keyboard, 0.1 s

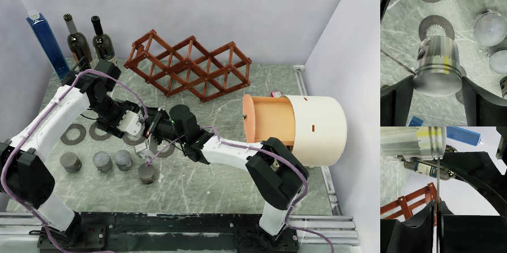R -120 738 502, -87 24 42, -29 -95 -6, 2. L -194 760 473, 35 93 8, -45 25 -86, 59. Camera 944, 4 85 52, 100 -4 0

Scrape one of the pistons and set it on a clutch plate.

R> w1 x2 L> k2 q4 x41
